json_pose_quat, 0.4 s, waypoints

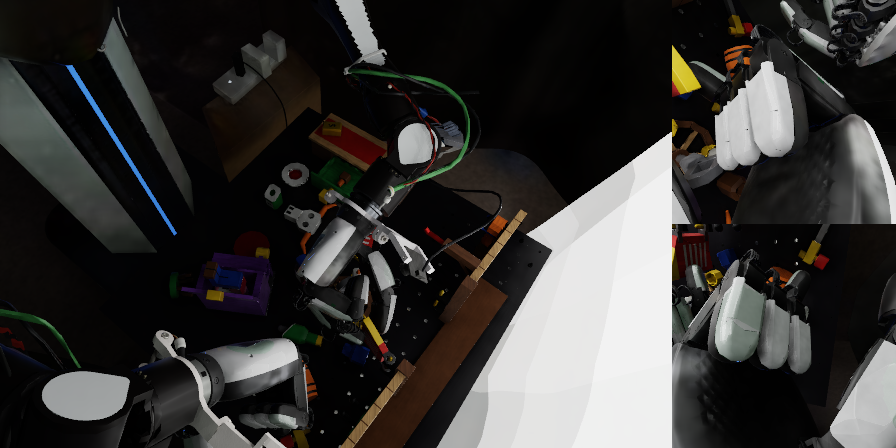R 553 -245 119, 14 -41 -90, 4 -91 42, 61, tips 37 114 71, 39 29 79, 24 75 5, 40 72 -8, 55 71 -20. L 566 -61 82, 57 -24 -78, -42 -91 -3, 12, tips 19 -91 78, 18 -52 80, 14 -73 18, 31 -74 7, 48 -74 -3. Camera 628 -214 665, -28 38 -88, 80 59 0
{"right": {"position": [0.553, -0.245, 0.119], "rotation": [0.212, 0.975, 0.035, 0.062], "gripper": 0.061, "thumb": [0.037, 0.114, 0.071], "index": [0.039, 0.029, 0.079], "middle": [0.024, 0.075, 0.005], "ring": [0.040, 0.072, -0.008], "little": [0.055, 0.071, -0.020]}, "left": {"position": [0.566, -0.061, 0.082], "rotation": [0.059, 0.921, -0.208, 0.324], "gripper": 0.012, "thumb": [0.019, -0.091, 0.078], "index": [0.018, -0.052, 0.080], "middle": [0.014, -0.073, 0.018], "ring": [0.031, -0.074, 0.007], "little": [0.048, -0.074, -0.003]}}

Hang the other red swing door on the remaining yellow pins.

{"right": {"position": [0.481, -0.265, 0.198], "rotation": [0.130, 0.989, -0.076, 0.004], "gripper": 0.067, "index": [0.039, 0.030, 0.079]}, "left": {"position": [0.538, -0.040, 0.142], "rotation": [0.069, 0.939, -0.139, 0.308], "gripper": 0.018, "index": [0.018, -0.053, 0.079]}}
